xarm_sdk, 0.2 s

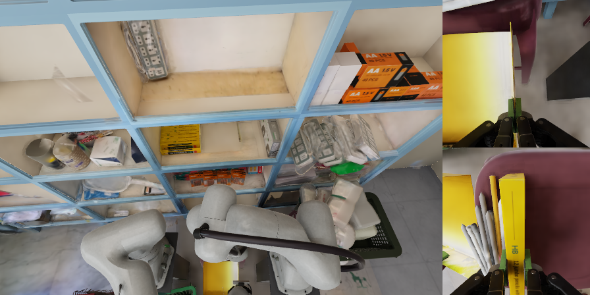R 65 14 -367, 1 -9 -100, 100 6 1, 22. L -117 -94 -469, 59 3 -81, 3 -100 -1, 3. Camera -128 -15 984, 53 3 -85, 3 -100 -1
right.set_servo_cartesian([65.3, 13.8, -367.0, 179.6, 5.4, 93.7])
right.set_gripper_position(217)
left.set_servo_cartesian([-117.1, -93.9, -469.0, -179.5, -36.3, 1.7])
left.set_gripper_position(28)

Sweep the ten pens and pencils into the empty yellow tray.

right.set_servo_cartesian([35.2, 5.6, -372.5, 179.9, 5.8, 92.7])
right.set_gripper_position(2)
left.set_servo_cartesian([-117.0, -93.9, -468.9, -179.5, -36.4, 1.7])
left.set_gripper_position(4)
